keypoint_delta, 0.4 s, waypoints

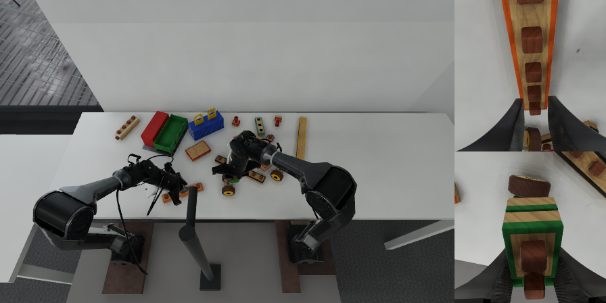R 27 764 387, -9 99 4, 97 8 21, 31. L -159 833 381, 44 88 18, -34 -2 94, 19. Camera 889, 0 84 54, 100 0 0

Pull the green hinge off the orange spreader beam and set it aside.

R536525499565506488496497492 L500500500501500496498500505
